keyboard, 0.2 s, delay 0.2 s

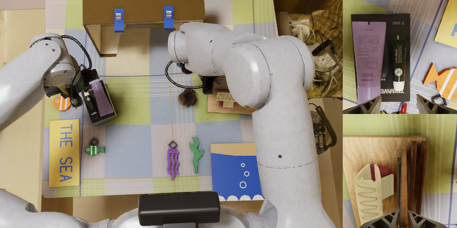R 138 1002 330, 37 93 -2, 7 0 100, 5. L -263 956 280, 0 100 0, -93 1 -37, 26. Camera 1116, 0 98 22, 100 0 0

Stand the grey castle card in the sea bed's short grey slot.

R> f3 x5 L> x1
